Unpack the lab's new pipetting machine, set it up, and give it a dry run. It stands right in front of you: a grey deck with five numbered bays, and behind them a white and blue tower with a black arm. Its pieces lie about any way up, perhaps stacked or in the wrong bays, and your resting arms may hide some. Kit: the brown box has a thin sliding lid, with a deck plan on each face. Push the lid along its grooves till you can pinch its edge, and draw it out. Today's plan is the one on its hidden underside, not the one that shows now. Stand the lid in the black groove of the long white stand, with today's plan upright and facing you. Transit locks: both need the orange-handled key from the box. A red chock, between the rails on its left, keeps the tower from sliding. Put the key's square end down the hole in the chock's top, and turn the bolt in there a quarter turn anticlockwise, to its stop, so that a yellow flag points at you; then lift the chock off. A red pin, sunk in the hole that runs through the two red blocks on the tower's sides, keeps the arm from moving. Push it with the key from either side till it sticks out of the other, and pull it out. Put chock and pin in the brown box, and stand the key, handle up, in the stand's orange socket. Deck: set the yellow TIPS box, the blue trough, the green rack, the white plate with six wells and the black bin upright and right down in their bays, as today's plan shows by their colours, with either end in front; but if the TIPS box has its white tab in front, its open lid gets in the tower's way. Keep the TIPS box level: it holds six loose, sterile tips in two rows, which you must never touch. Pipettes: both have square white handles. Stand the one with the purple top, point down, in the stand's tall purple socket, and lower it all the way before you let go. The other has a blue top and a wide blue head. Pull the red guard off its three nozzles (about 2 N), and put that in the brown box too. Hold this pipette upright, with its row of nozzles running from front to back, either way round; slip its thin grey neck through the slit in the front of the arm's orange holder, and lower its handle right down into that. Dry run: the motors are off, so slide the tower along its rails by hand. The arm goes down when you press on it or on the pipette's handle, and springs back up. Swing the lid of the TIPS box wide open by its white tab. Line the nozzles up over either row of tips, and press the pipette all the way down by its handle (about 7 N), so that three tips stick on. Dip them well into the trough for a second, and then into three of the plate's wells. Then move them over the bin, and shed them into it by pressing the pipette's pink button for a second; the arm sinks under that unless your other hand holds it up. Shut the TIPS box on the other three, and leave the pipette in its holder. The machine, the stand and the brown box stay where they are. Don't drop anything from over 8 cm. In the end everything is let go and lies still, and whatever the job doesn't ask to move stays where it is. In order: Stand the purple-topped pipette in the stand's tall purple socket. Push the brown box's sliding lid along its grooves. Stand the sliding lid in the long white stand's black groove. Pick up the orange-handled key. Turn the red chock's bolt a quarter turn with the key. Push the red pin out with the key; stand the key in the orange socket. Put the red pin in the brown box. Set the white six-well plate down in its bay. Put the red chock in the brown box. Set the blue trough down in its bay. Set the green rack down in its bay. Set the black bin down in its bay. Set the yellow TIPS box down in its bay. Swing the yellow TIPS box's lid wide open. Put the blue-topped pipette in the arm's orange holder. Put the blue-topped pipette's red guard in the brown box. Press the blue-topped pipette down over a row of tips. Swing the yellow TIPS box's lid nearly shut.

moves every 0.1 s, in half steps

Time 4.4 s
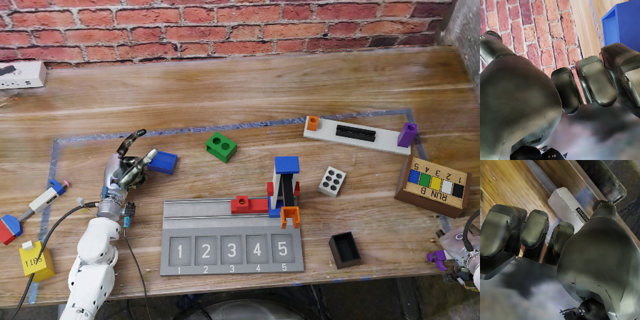C560 R632780338527596503505502400054e634677226 L446749402585481550463547580096e419724259

hold
R502498504
hold
R502498502500500500460
R502500500500500500460
R502500500500500500485
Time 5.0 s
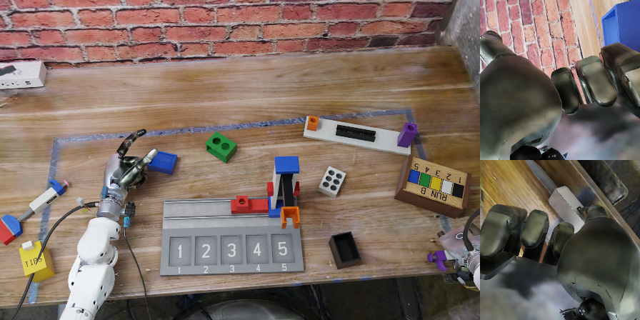C560 R632780339527596504505502400022e634677226 L446749402585481550463547580096e419724259

R500500502500500498491
R500500502500500498491
R500498502500500500491
hold
hold
